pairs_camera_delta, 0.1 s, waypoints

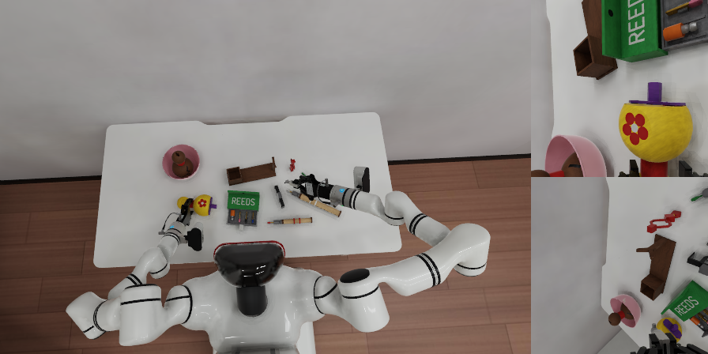R 105 23 1090, -77 -19 61, 18 85 50, 11. L -293 118 1273, 9 -46 88, -9 88 46, 50. Camera 1300, 0 -30 -95

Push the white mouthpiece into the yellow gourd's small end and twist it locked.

R: position x=-1 y=+0 z=+0 rotation rx=+0.6 ry=+0.1 rz=+0.0 grip=-11 | L: position x=+1 y=-3 z=+4 rotation rx=+0.7 ry=-0.4 rz=+0.4 grip=-1
